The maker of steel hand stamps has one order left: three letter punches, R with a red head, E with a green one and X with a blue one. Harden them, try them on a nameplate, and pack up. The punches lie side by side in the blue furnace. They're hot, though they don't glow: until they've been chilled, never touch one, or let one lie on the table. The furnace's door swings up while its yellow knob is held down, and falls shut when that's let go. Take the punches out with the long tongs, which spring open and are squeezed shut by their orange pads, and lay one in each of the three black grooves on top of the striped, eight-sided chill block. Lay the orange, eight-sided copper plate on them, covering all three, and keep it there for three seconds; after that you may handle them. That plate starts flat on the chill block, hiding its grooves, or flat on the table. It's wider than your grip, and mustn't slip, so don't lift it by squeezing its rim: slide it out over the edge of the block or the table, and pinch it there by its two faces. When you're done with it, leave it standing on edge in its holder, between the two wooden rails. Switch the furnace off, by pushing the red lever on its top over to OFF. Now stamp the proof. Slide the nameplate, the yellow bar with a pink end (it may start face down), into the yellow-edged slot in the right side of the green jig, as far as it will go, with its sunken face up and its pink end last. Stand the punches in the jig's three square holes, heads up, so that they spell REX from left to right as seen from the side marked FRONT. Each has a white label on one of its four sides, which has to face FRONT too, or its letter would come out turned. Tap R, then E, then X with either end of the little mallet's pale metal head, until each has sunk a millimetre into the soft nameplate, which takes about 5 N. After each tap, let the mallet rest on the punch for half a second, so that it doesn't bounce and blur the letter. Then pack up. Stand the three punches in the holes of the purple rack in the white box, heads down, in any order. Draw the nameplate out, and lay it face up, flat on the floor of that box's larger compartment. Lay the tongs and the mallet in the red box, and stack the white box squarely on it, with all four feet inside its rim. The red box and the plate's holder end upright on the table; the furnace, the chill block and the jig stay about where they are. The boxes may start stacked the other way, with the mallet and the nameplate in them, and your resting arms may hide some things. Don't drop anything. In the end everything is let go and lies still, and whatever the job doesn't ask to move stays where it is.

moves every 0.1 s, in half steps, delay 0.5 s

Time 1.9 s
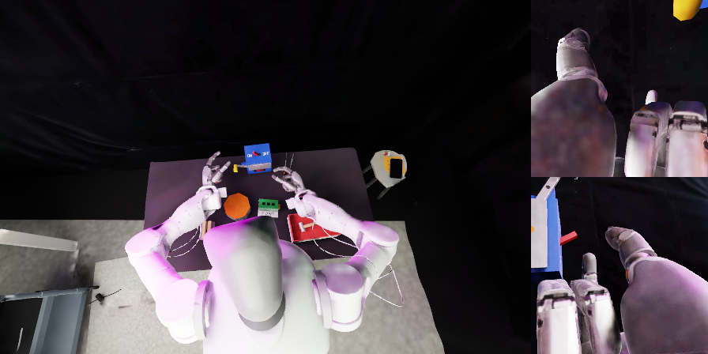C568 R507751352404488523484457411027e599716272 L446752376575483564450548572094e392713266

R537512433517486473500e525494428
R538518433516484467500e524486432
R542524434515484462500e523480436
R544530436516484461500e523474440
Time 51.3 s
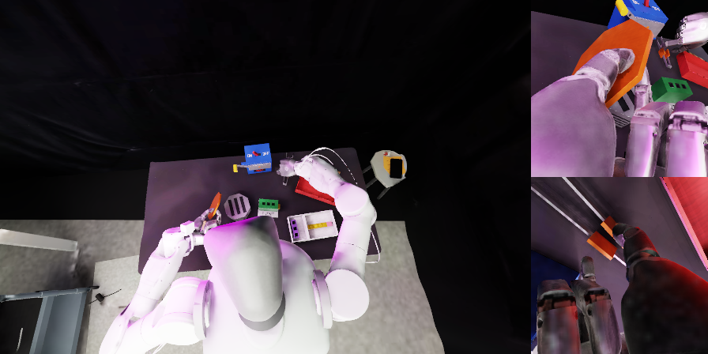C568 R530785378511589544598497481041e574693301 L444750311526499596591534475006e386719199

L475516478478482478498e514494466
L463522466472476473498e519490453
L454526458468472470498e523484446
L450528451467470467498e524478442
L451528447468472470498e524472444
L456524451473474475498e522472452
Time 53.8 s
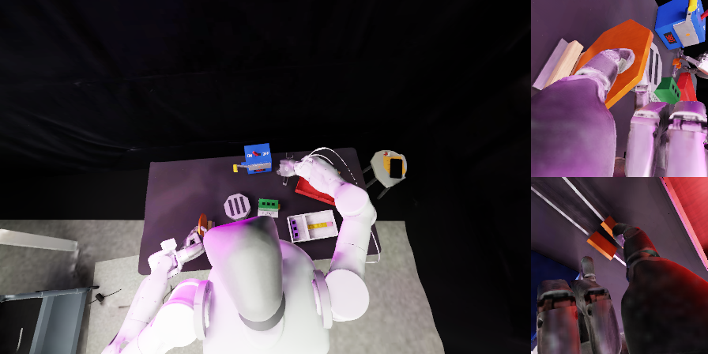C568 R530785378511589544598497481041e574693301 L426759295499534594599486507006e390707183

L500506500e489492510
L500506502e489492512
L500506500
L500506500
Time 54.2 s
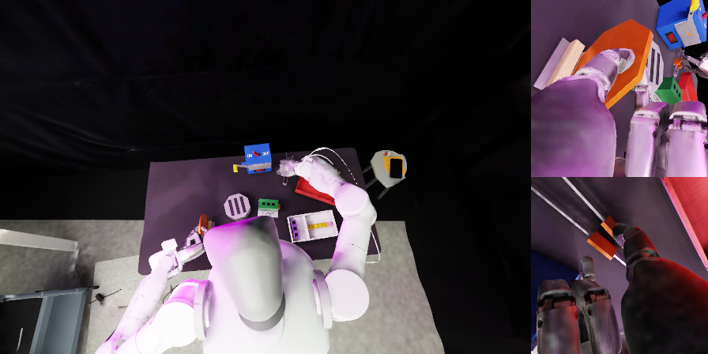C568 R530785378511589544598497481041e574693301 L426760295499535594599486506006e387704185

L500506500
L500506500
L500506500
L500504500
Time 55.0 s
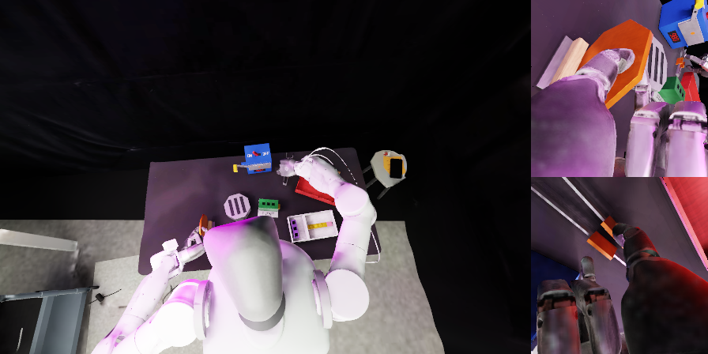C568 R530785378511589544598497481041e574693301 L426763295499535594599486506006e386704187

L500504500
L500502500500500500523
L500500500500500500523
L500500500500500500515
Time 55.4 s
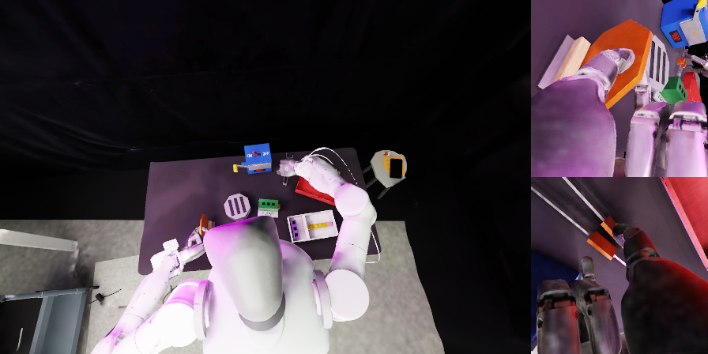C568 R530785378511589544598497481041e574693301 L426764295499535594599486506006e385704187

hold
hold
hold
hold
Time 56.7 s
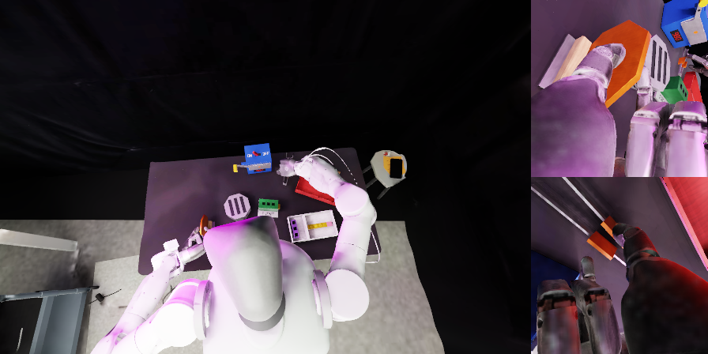C568 R530785378511589544598497481041e574693301 L426765295499535594599486506023e385704187

hold
hold
L500496508503500503500e502506500
L499490529513502513500e502522509
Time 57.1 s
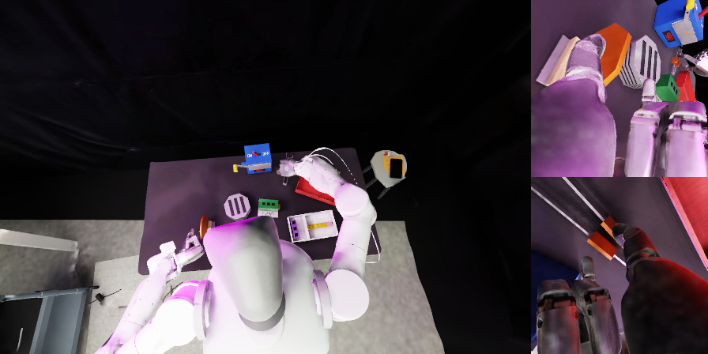C568 R530785378511589544598497481041e574693301 L426758293499534594599485506066e388701182

L499480555525504524500e501542521
L498466578533506533500e500554533
L497452592538504538500e500558543
L496440594540502538500e499556549
L498436586539502534500e499548549
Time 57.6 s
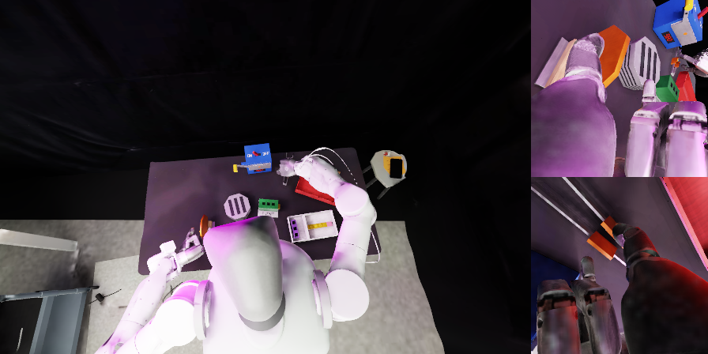C568 R530785378511589544598497481041e574693301 L426757294499532595599488506067e388703183

L500444568532500528500e498536543
L500462541521500517500e498520526
L498484516507500506500e500506510
L500498502
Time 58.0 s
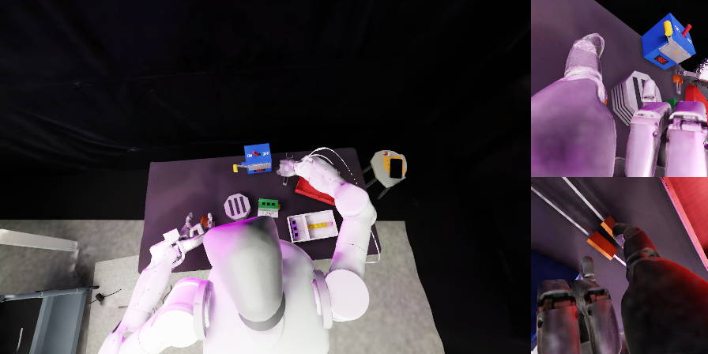C568 R530785378511589544598497481041e574693301 L426751310497507600599512502067e388713190

hold
hold
hold
L498498508503500505500e501504504
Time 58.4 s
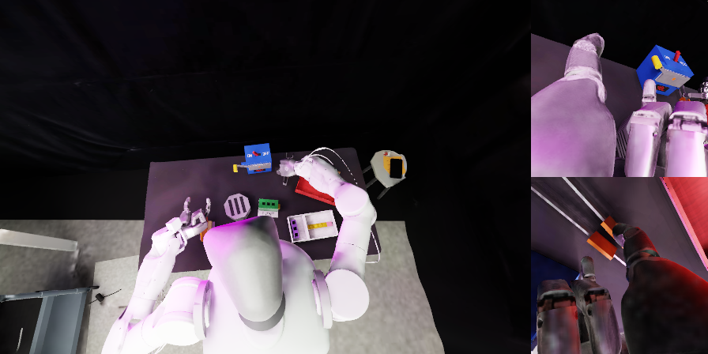C568 R530785378511589544598497481041e574693301 L426742322498487599596528505067e387720198

L496490526510498517500e500514518
L495480548520494529500e502524535
L497466565526494539500e502530552
L497450573531492544500e502530562
L498438576535490543500e501526566
L500436568534492539500e501520564
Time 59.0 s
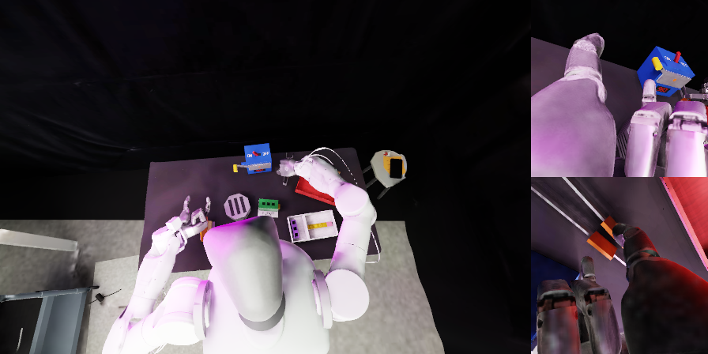C568 R530785378511589544598497481041e574693301 L425741324498485599595531506067e387721199

L502442552529494534500e500512551
L503460531518496521500e500506533
L501484513506498508500e501502513
hold
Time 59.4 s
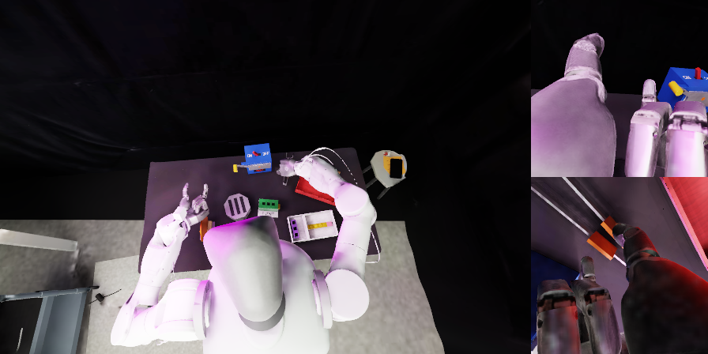C568 R530785378511589544598497481041e574693301 L424735338501465594581555520067e388726209

hold
hold
hold
L500502502e501502502
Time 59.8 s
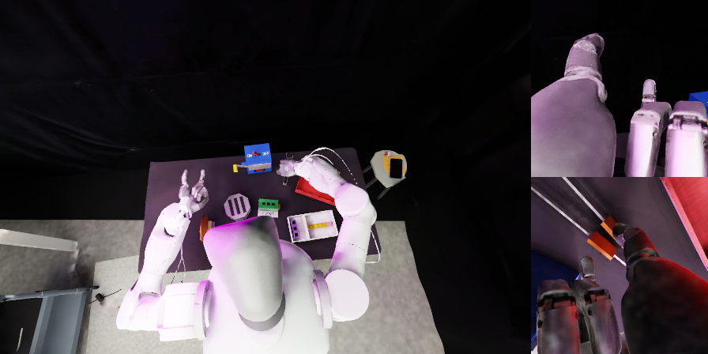C568 R530785378511589544598497481041e574693301 L424726347506450587568565533067e388729219

L496508509503496505500e503504507
L491514519506494510500e505508514
L488520526506492516500e508510520
L488524532509490521500e508512527
L491528539512490526500e511512533
L498532543515492530500e513512540
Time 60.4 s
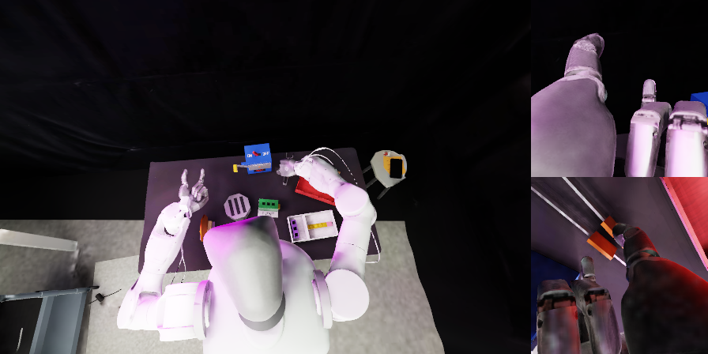C568 R530785378511589544598497481041e574693301 L424726348505450586567566534067e388729220

L508532545516496535500e514512546
L520530546517498539500e515510551
L532528547520502544500e516506555
L547528544521506548500e517504559
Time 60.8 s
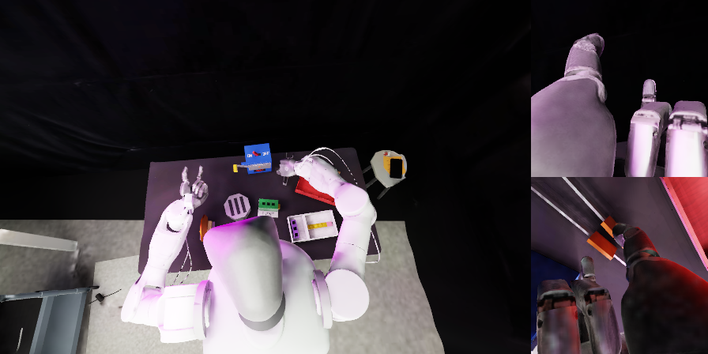C568 R530785378511589544598497481041e574693301 L421731354507446584555572542067e390731224

L558526542523510551500e518500562
L567526538525516551500e518494564
L575526532526522554500e518488564
L578526525525526557500e518484564
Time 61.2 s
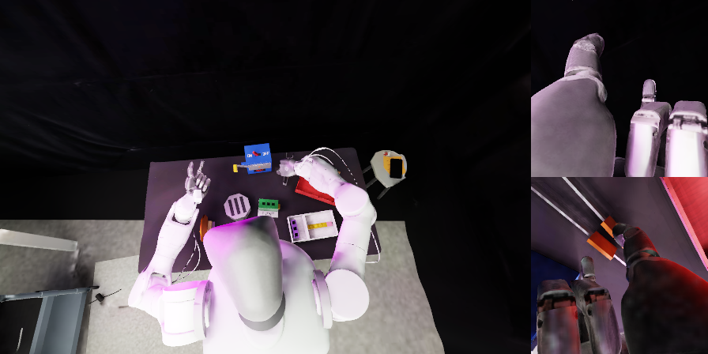C568 R530785378511589544598497481041e574693301 L423739364521439576532578553067e393733234

L577528520523528557500e519482560
L571532515522530555500e517478558
L562534508521530552500e516474555
L550534504517530551500e515474549
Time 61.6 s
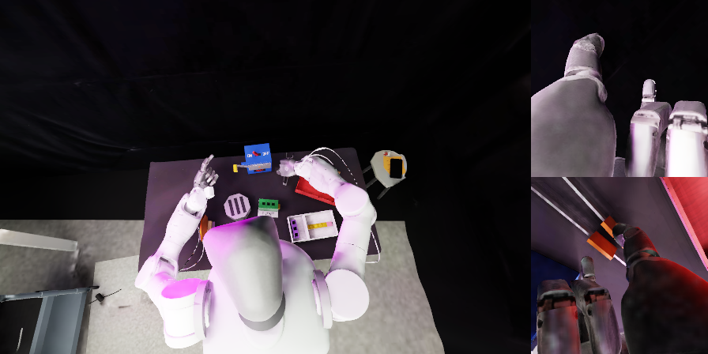C568 R530785378511589544598497481041e574693301 L435746373552441562508575565067e396733248

L539534501513528548500e515474543
L527532500513526542500e514474538
L516528500510524535500e513476534
L508522500507518530500e510480527
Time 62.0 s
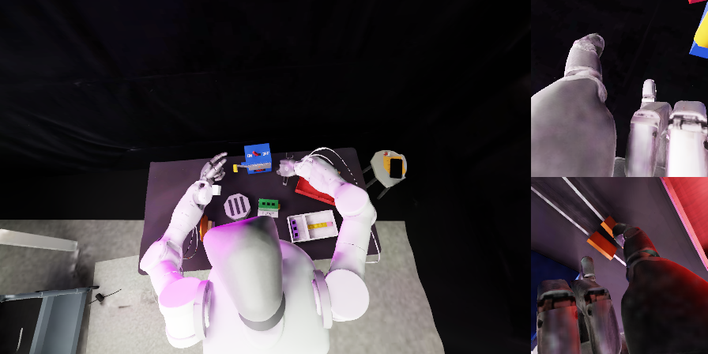C568 R530785378511589544598497481041e574693301 L449752377584461538493563578067e400729260

L504516501505512522500e506486518
L500510500502508511500e504492511
Le501496504
hold
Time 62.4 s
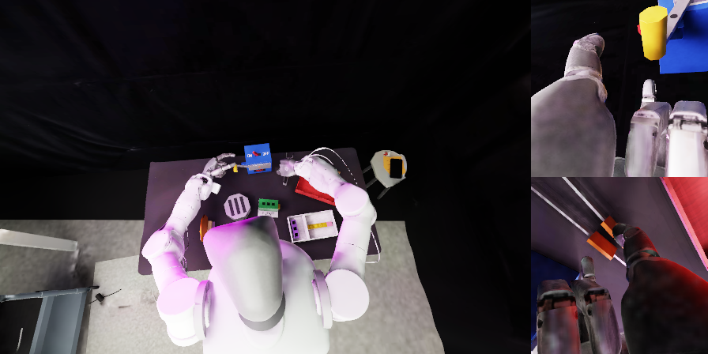C568 R530785378511589544598497481041e574693301 L456759378598490517490552585067e403723269

hold
hold
hold
L502510500
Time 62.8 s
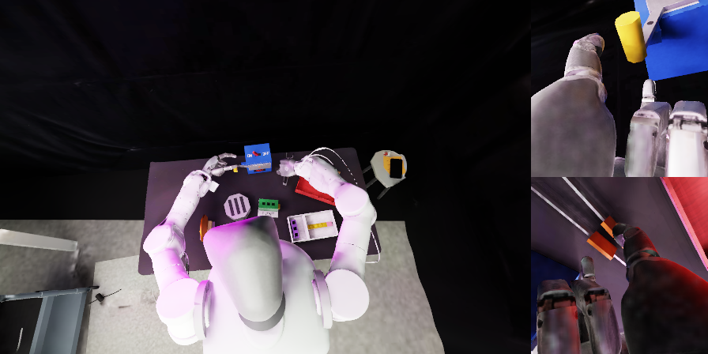C568 R530785378511589544598497481041e574693301 L456762378600503509491548587067e404721272

L501522502
L502526500
L502514500
L498512500
L496516499
L497518497
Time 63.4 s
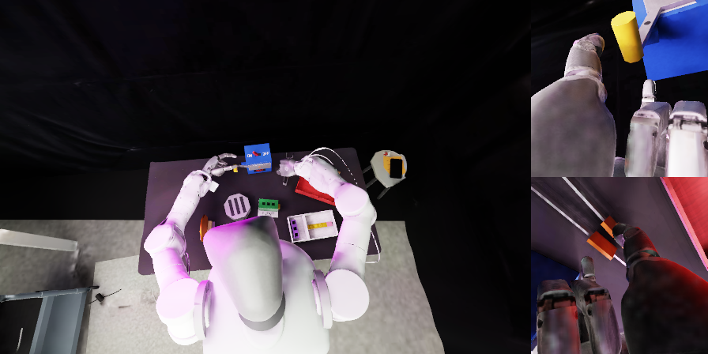C568 R530785378511589544598497481041e574693301 L456764378600503509491548587067e405721273

L499518498
L500518498
L502516499
L502514499
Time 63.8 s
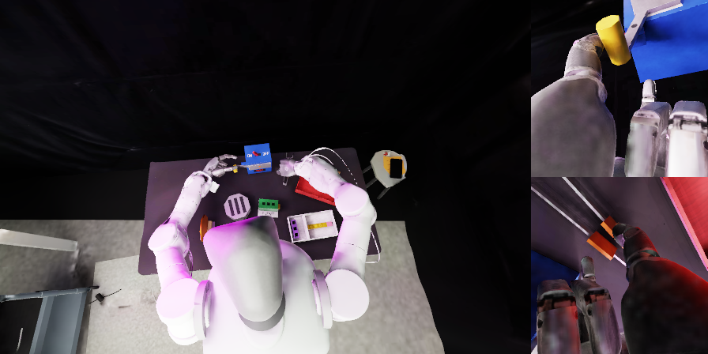C568 R530785378511589544598497481041e574693301 L456767378600502509491548587068e408722274

L502510499
L504510499
L504510499
L504510499
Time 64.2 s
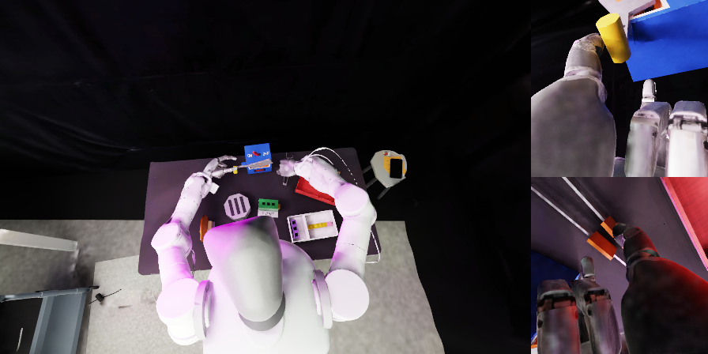C568 R530785378511589544598497481041e574693301 L455770378600502509491548587068e410723275

L502510499
L502510499
L502510499
L502508499
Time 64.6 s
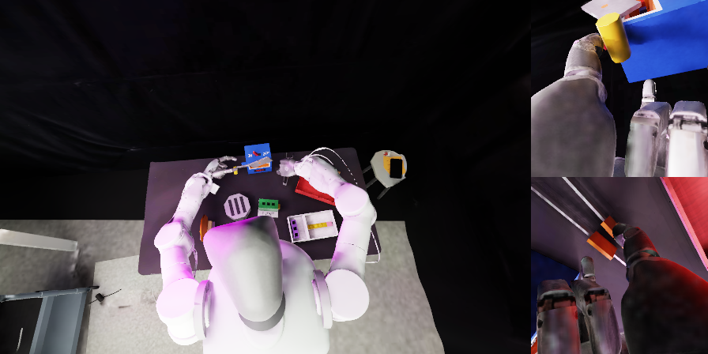C568 R530785378511589544598497481041e574693301 L455772378600503509491548587068e412723276

L504508499
L504508499
L504508499
L504508499
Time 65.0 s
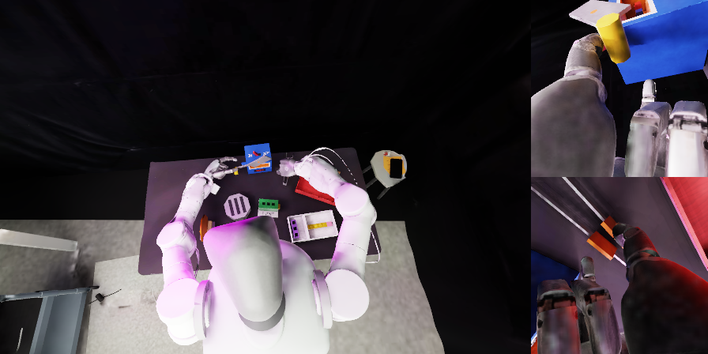C568 R530785378511589544598497481041e574693301 L455773378600503509491548587068e414724276

L504508499
L504508499
L502506499
L502504499
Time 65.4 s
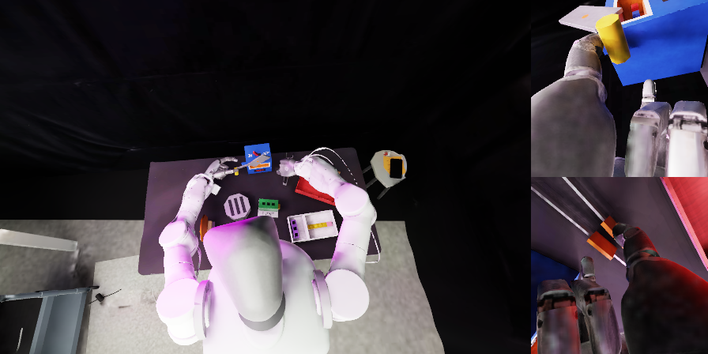C568 R530785378511589544598497481041e574693301 L456775378600503509491548587068e416724277

hold
hold
hold
hold
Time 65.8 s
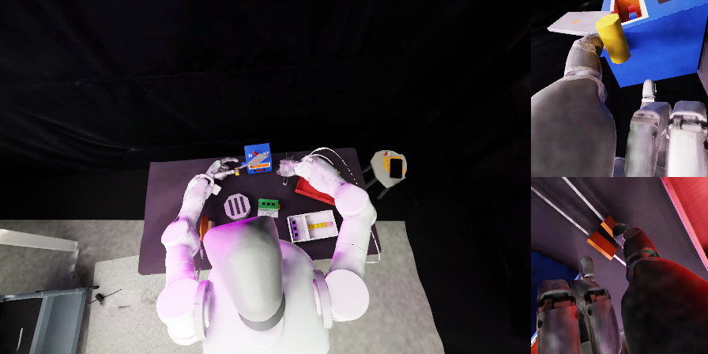C568 R530785378511589544598497481041e574693301 L457776378600503509491548587068e417725277

R502502500
R502506500
R500508500
R500508500e484486508
R502506500502498500500e479482511
R500502502
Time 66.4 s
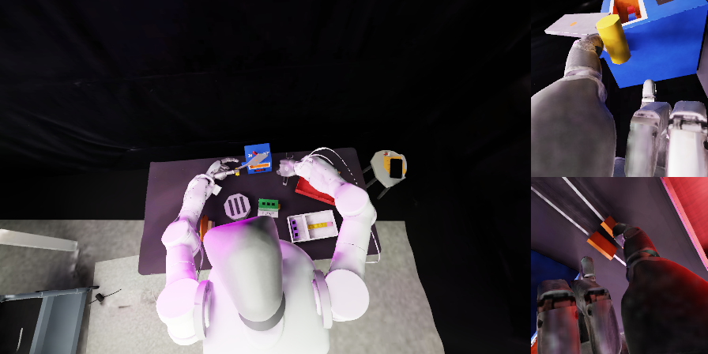C568 R530785378511589544598497481041e574693301 L457776378600503509491548587068e418725277

R500506500
R500504502
R501504502
R500506500e482494506
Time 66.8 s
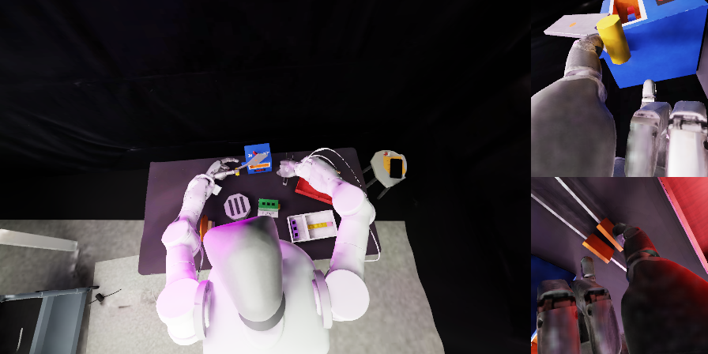C568 R530787378511589544598497482041e572693301 L457776378600503509491548587068e418725277

R500508500e480492508
R499504504
R500504502
R500506500
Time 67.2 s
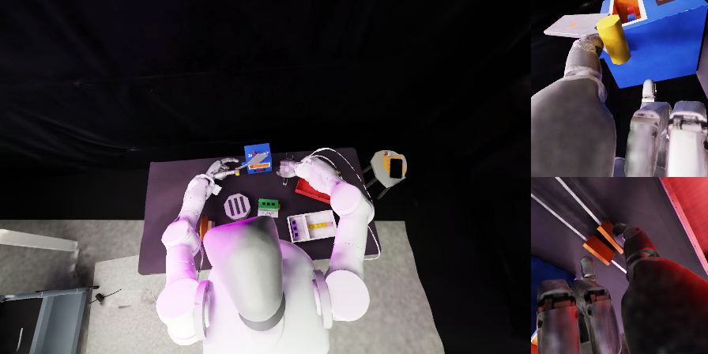C568 R530787378510589545598497482041e571692302 L457776378600503509491548587068e418725277

R500506500
R500506502
R500506502
R500506500
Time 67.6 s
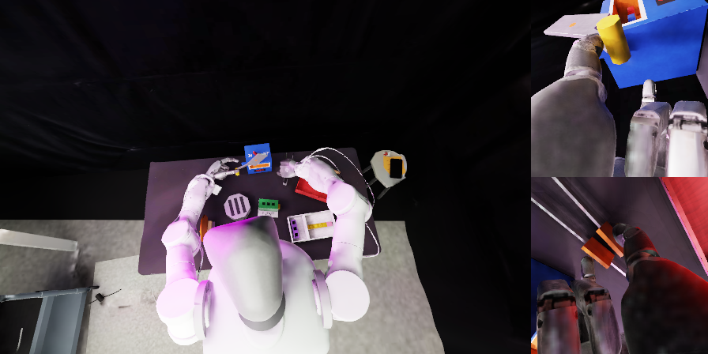C568 R530789378510589545598497482041e568692303 L457776378600503509491548587068e418725277

R500506500e487500503
R500506500e487500503
R500504502
R500506502
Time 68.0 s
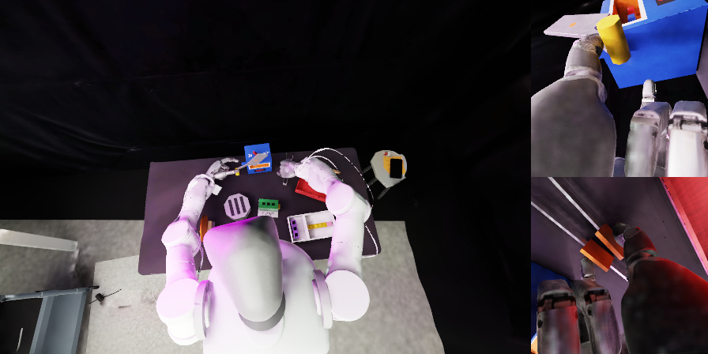C568 R530790378510589545598497482041e567693303 L457776378600503509491548587068e418725277

R500506502
R500502500500498500483
R500500500500498500483
R500500500500500500493
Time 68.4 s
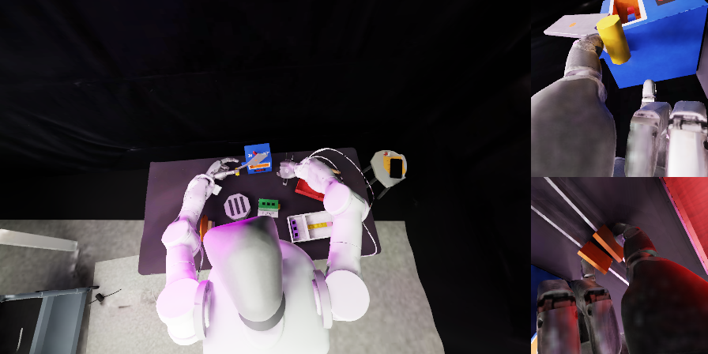C568 R530791378510589545598497482041e566693303 L457776378600503509491548587068e418725277

hold
hold
hold
hold
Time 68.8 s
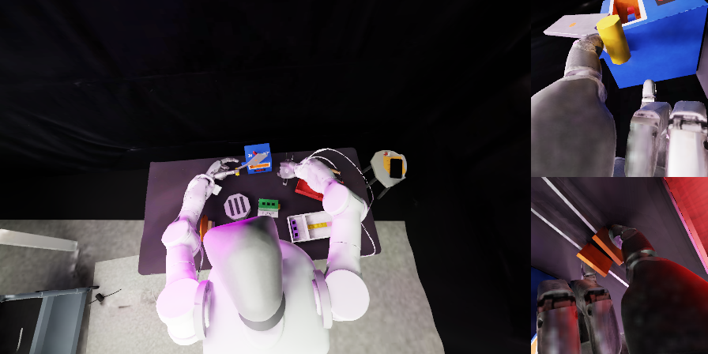C568 R530792379510589545598498483029e565694303 L457776378600503509491548587068e418725277

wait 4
R500474500
R500450500
R501424502
R502412500
R501444502
R502486500
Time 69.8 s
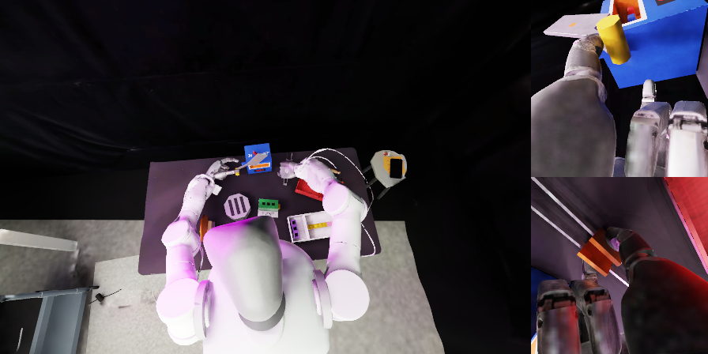C568 R530791378510589545598498483025e566692303 L457776378600503509491548587068e418725277

hold
hold
hold
R495504486497496497500e500498500
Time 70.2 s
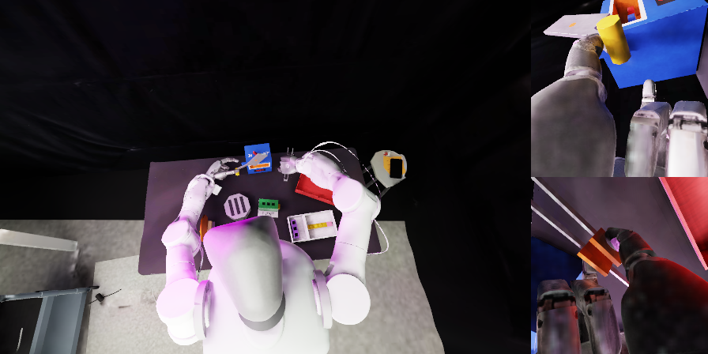C568 R530777379510589545598498482025e571681303 L457776378600503509491548587068e418725277

R479506452488490491500e504486499
R464504411481484485500e509474496
R457498387478478480500e512466495
R460490382478476478500e512468495
R469484396484478482500e512472495
R485486435490486489500e507482496
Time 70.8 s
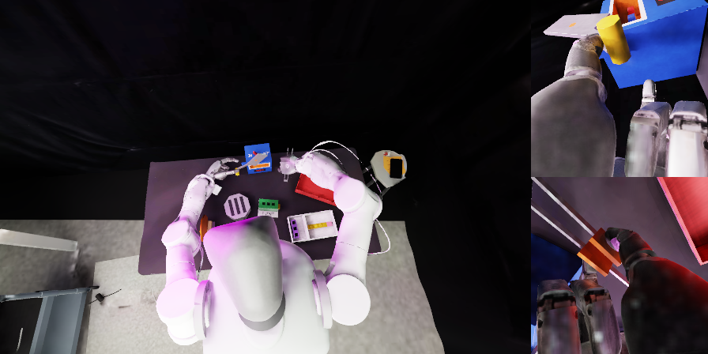C568 R529776376511590543599495485025e572679303 L457776378600503509491548587068e418725277

R495494476497496495500e502492499
R499498496
hold
hold
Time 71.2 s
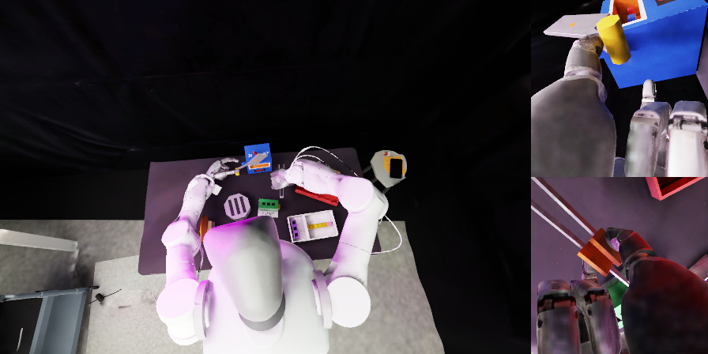C568 R521775353518593531598480502025e574674302 L457776378600503509491548587068e418725277

hold
R470492497499496504500e491502504
R414480488497492512500e473508510
R404478481497492514500e469510511
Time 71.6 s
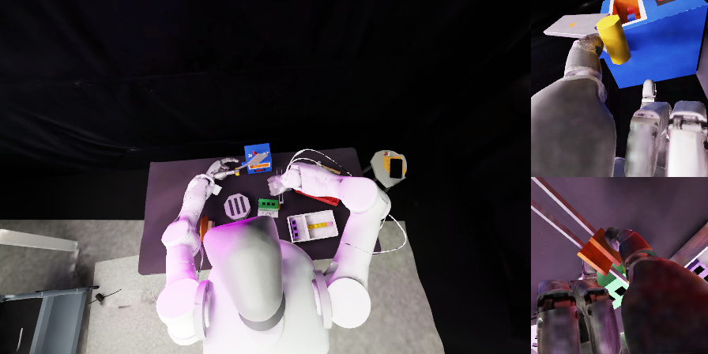C568 R519774348521593529597476507025e574672302 L457776378600503509491548587068e418725277

R451488488498496508500e485504505
R490498498
hold
hold
hold
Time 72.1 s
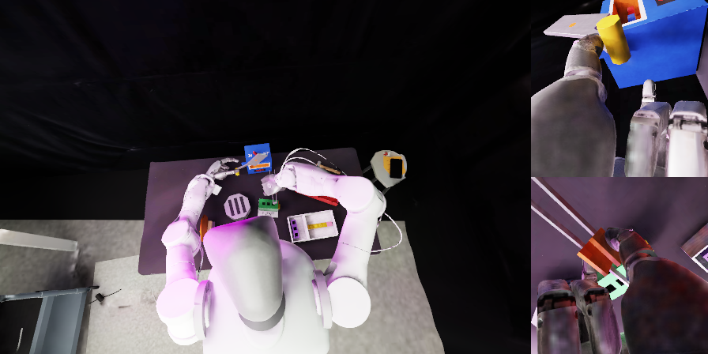C568 R509771346515595529598482510025e572672303 L457776378600503509491548587068e418725277

R467500502506498508500e495514503
R407496511517494525500e486540507
R397492510518494529500e482544506
R448496502509498514500e491522502
R490500500
hold
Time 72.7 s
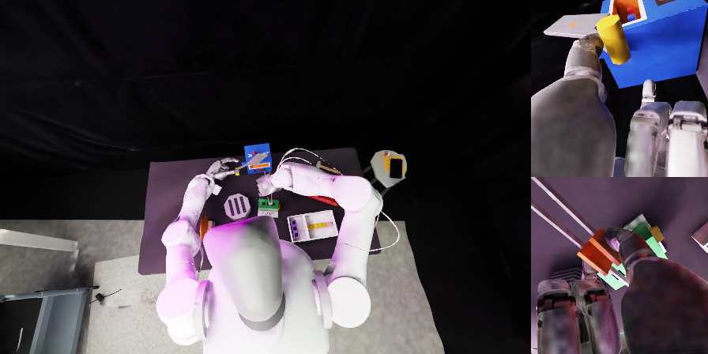C568 R504770346511595530598485511025e570674303 L457776378600503509491548587068e418725277

hold
hold
R499500512496500509500
R498502524493498519500
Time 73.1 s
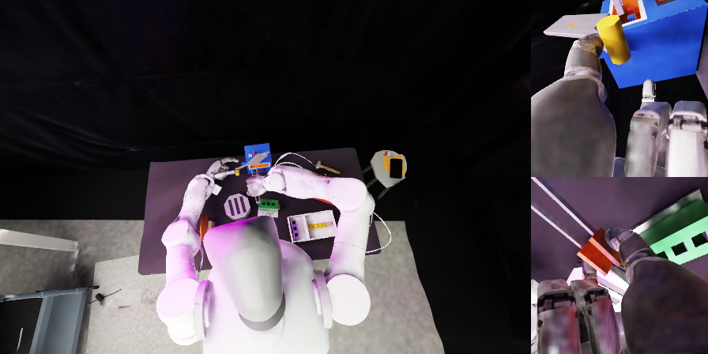C568 R489770347498592538599497513025e568680304 L457776378600503509491548587068e418725277

R498504524496498518500
R497502520498498508500e476490507
R497500520e467478509
R495498521
R496502518
R496500516
